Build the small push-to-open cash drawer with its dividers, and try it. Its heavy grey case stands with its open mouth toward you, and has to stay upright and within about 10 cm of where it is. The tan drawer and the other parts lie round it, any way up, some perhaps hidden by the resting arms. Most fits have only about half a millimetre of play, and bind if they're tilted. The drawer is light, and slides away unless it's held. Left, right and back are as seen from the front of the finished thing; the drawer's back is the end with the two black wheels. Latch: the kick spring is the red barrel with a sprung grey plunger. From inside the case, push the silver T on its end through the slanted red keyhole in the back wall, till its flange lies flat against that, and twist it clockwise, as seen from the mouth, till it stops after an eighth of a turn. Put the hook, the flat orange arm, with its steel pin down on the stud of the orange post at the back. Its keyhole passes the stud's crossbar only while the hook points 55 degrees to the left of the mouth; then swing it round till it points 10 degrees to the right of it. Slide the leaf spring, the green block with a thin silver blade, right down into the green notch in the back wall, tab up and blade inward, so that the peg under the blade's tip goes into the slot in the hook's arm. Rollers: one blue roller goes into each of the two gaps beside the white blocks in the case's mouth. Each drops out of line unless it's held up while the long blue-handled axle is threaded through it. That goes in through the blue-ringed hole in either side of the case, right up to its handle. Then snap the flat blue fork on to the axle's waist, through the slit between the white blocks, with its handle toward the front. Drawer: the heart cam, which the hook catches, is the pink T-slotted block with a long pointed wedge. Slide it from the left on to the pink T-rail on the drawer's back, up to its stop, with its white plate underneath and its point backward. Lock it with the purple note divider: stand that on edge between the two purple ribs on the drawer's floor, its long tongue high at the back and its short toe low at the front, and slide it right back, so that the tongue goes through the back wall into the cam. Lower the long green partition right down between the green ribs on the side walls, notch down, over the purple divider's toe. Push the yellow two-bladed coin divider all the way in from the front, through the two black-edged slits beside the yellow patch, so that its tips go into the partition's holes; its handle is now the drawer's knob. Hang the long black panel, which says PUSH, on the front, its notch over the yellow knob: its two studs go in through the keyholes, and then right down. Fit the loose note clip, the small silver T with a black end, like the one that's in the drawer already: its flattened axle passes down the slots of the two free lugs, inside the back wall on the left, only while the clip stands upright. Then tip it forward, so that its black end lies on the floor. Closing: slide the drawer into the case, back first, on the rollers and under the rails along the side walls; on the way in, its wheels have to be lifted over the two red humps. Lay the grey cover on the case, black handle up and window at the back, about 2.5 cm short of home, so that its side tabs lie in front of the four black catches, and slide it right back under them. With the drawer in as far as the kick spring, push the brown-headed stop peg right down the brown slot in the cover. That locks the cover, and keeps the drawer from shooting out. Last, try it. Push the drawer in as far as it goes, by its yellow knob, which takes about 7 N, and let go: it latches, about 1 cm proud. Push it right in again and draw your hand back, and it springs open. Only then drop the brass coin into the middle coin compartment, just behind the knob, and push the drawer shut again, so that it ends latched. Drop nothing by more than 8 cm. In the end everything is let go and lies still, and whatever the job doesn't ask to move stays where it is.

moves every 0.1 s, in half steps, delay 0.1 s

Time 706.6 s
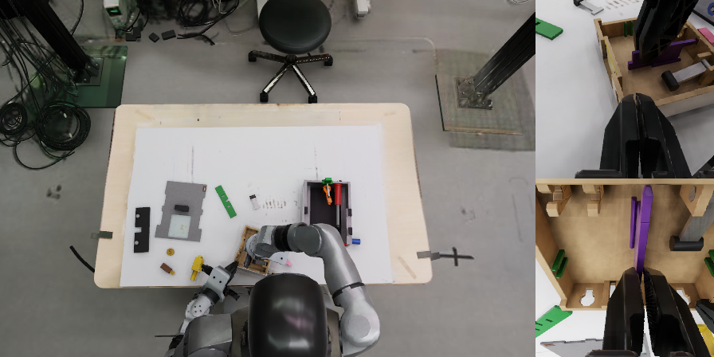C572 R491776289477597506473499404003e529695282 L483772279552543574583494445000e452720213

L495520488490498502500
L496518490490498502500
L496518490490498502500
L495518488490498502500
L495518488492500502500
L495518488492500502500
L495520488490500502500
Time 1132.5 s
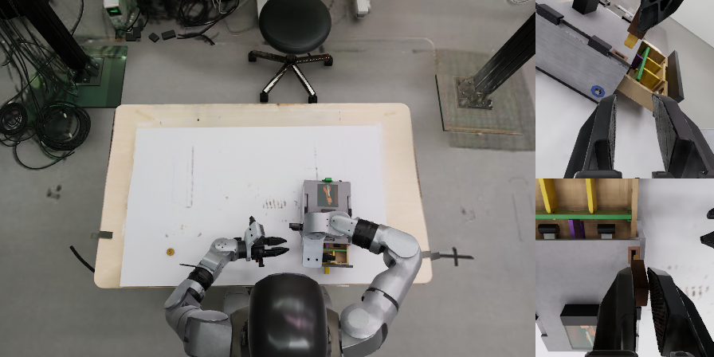C572 R532754294500600501400499504010e572695277 L518760289598519512519453414024e454727248

R500504504 L504498498
R500510504 L504500498
R500514506
R500516504
R500512504
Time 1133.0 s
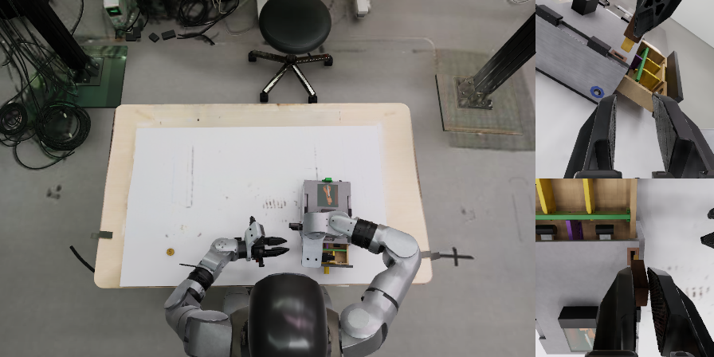C572 R531755294499600501400499504010e571696277 L519760289598518512519453414024e454727248

R500508502
R500504502
hold
hold
hold
hold
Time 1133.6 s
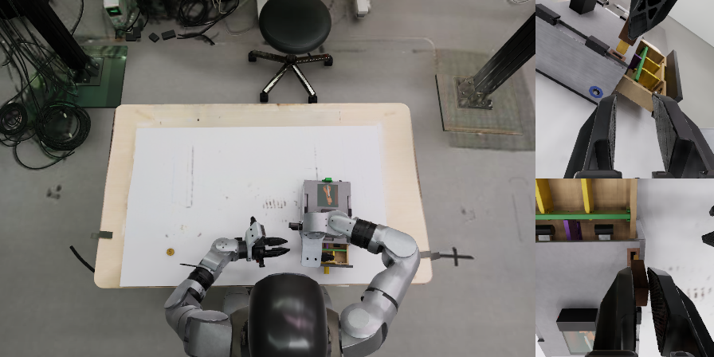C572 R531756294499600502400499504010e571696277 L519760289598519511519453414024e454727248

hold
hold
hold
hold
R502500500
R502500500
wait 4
R502500500
hold
hold
hold
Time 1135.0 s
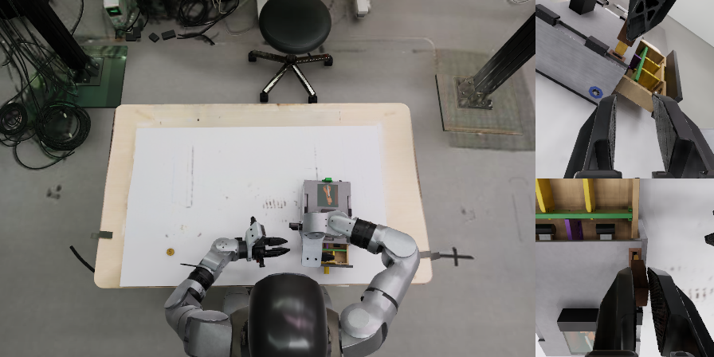C572 R532757294500600502400500504010e571696277 L519760289598519511519453414024e454727249

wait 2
R500502500
R498504500
R500504498
hold
R498502498
R496502500
R496502500
R498502502
R498502500
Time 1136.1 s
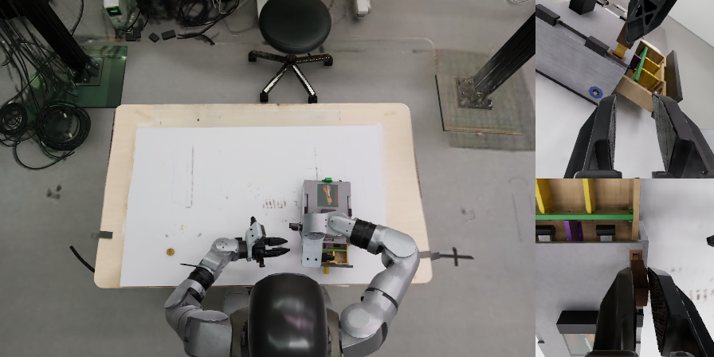C572 R532757294500600502400500504010e571697277 L519760289598519511519453414024e454727249

R498502500
R498502498
R498504498
R498504498
R496504498
R498502498
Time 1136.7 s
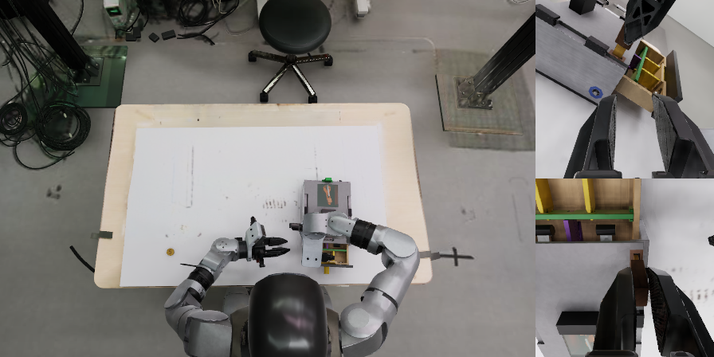C572 R532758294500600502400500504010e571697277 L519760289598519511519453414024e454727249

R498502500e496492506
Re496492504
R500502500
hold
hold
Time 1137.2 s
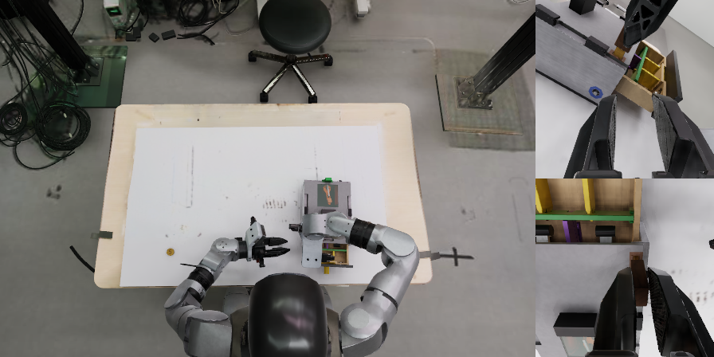C572 R532758294500600502400500503010e571696277 L519760289598519511519453414024e454727249

hold
hold
R498506500
R498512500
R498510502
R498514500502500502491
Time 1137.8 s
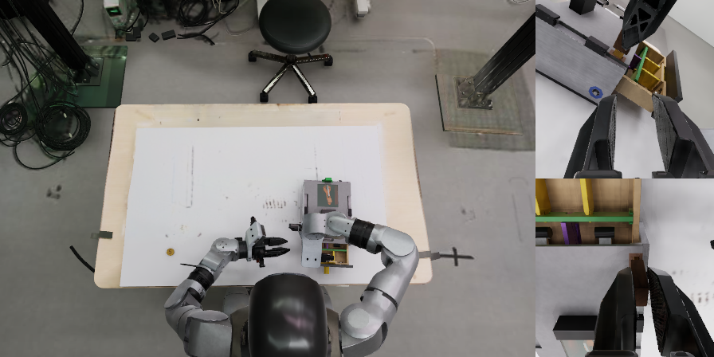C572 R532759294500600502400500504010e570696277 L519760289598519511519453414024e454727249

R498516500
R498514500
R498508500
R498506498
R498506498
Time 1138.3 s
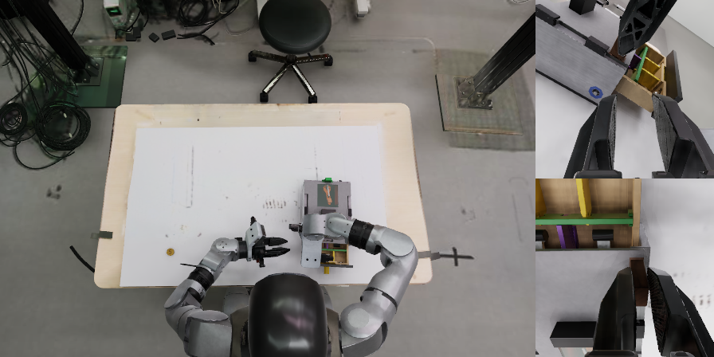C572 R532761294499600502400499504010e570697277 L519760289598519511519453414024e454727249

R498506498
R498506498
R498506498
R498506498
R498506500
R498506498
R498506498
R498506498
R500506500
R498506500
R498504500500500500514
R498500500500500500512
R500500500500500500509
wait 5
R498484498500498500510 L500500500500500500476
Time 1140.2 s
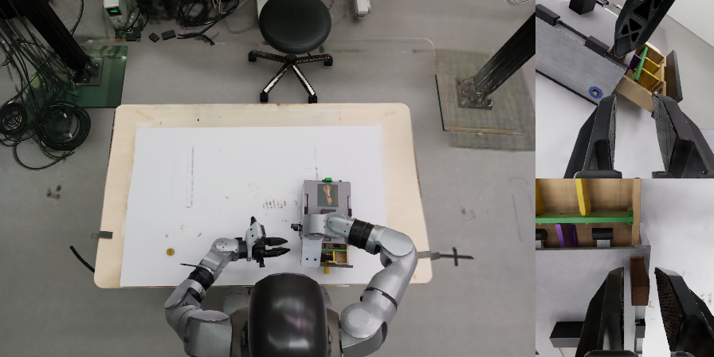C572 R532761295499600502400499505020e570697277 L519760289598519511519453414024e454727249

R498470498500498500510 L500500500500500500476
R498456498500500500506 L500500500500500500488
R496452498
R500440490502502508500
R505430484505502514500
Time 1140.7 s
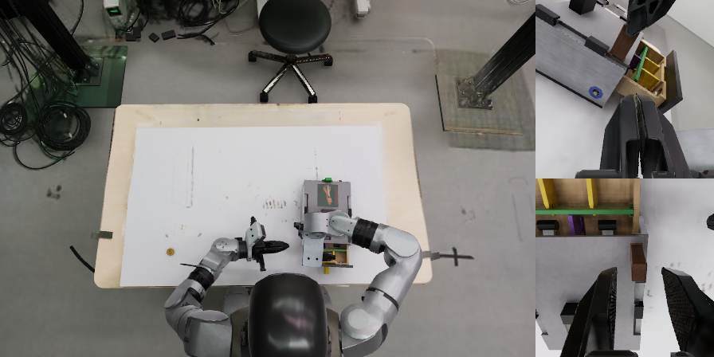C572 R532754295499600503400499504030e573694276 L519760289598519511519453414000e454726249

R511438471509500524500 L510474510492498510500
R512454465513500529500 L521448517485496519500
R508470464511500527500 L527438515483496519500
R508482464516500531500 L535444514477496523500
R516492461520500537500 L533452522473494529500
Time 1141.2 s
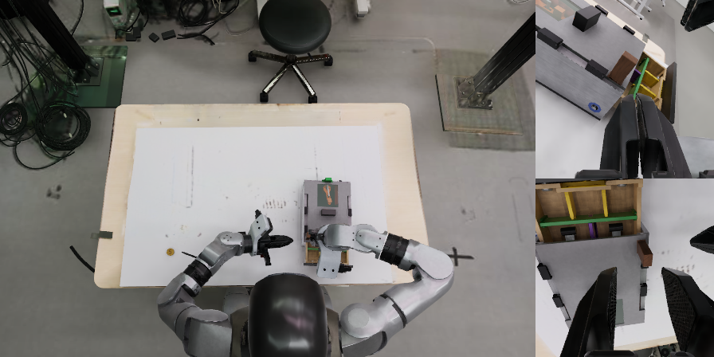C572 R537743288484598511402483507030e584686265 L522753292595530512526450417000e451723253

R524506455522500539500 L535462522470494533500
R520512453524498541500 L533474520468492536500
R518524453524498541500 L531490521468492536500
R522534453524500541500 L527498525468492536500
R522546455524500539500 L523514527470490535500
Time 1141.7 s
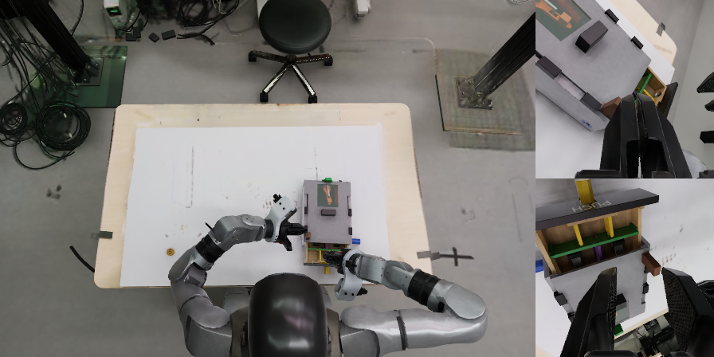C572 R543746279458587527411455506030e591676247 L531746298583555508543445428000e459719267

R530556459522502535500 L521520525470490533500
R527546469515502523500 L511520520477492525500
R525550469511500520500 L509526518481492521500
R523552469509502518500 L513528515485494517500
R522556465507502516500 L515530515487496517500
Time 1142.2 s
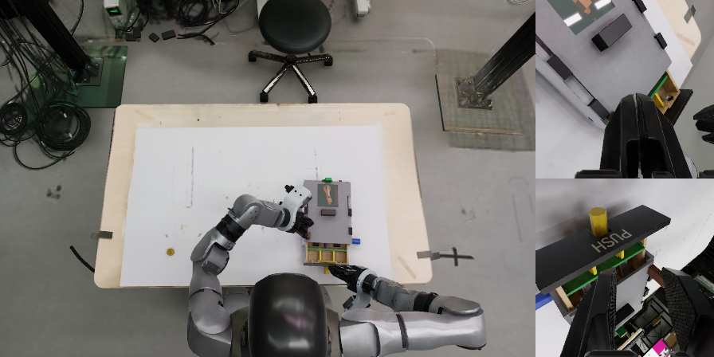C572 R547756273439569539425434499030e592681244 L535750303570572501558445440000e471714276

R523548469504502510500 L511528516489496515500
R521536473502500506500 L507520514492496510500
R515524475 L507520512494496508500
R511514477 L510516508496498504500
R505510478494500498500 L510514508
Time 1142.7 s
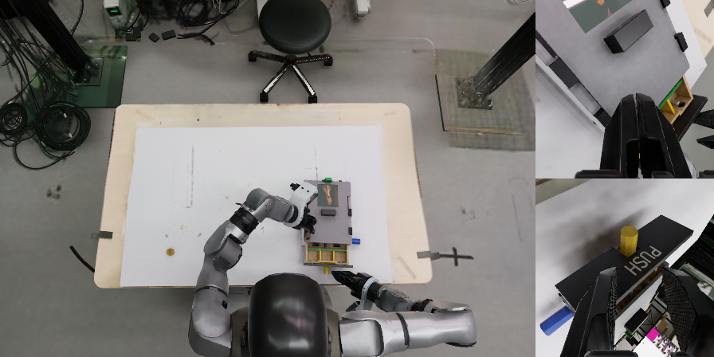C572 R550763271435562544430429495030e592690243 L538755304563578497564446445000e478710279

R503510476492500498500 L508512508500498502500
R503510476492500498500 L506508510
R501508476492500500500 L508506508500498502500
R501508476492500500500 L508506508
R501508476492500500500 L508506508500498502500
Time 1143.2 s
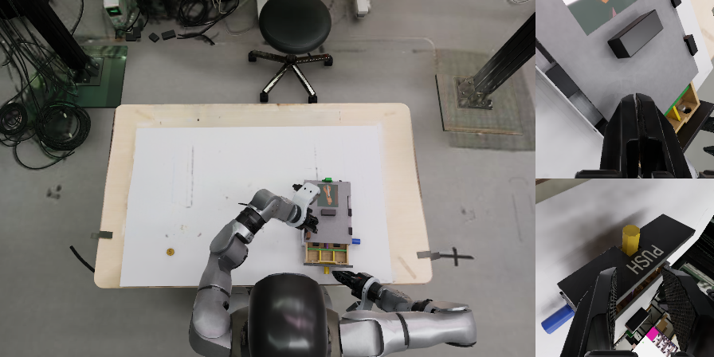C572 R550763271435562544430429495030e592690243 L539759305561579496566447447000e481709279

R501508476492500500500 L506504508
R501508476492500500500 L502500506
R503508476492500498500 L502496506
R503510476492500498500 L502494506
R503510476492500498500 L502494506
